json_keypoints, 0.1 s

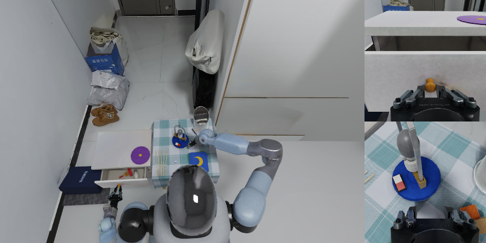R 541 -58 53, 32 26 -91, 59 -80 -2, 52. L 297 483 -90, 91 -1 -42, -1 -100 1, 23. Camera -81 20 1327, 54 -1 -84, -5 -100 -2
{"right": {"points": [502.0, -89.5, 161.8, 519.4, -29.3, 53.4, 562.0, -87.0, 51.9]}, "left": {"points": [188.2, 484.2, -39.2, 296.7, 461.4, -90.0, 297.1, 504.4, -90.3]}}

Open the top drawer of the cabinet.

{"right": {"points": [530.0, -114.4, 175.0, 541.0, -60.5, 62.4, 587.4, -115.9, 63.6]}, "left": {"points": [155.5, 484.9, -40.1, 264.1, 473.9, -91.1, 264.2, 493.9, -91.2]}}
